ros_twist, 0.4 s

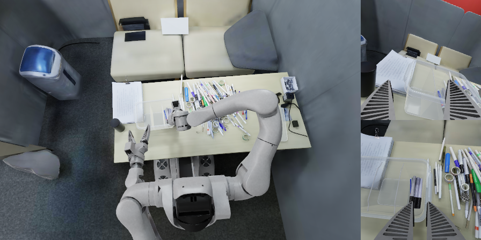R 424 55 199, 38 11 -92, 16 -98 -5, 29. L 354 272 207, 93 3 -37, 15 -94 31, 119. Camera 33 34 1272, 32 -1 -95, -6 -100 -1

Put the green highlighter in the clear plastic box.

right_twist: {linear: {x: 0.037, y: -0.133, z: -0.028}, angular: {x: 0.00, y: -0.23, z: 0.00}}
right_gripper: {position: 0.029}
left_twist: {linear: {x: 0.000, y: 0.000, z: 0.000}, angular: {x: 0.00, y: 0.00, z: 0.00}}
left_gripper: {position: 0.119}
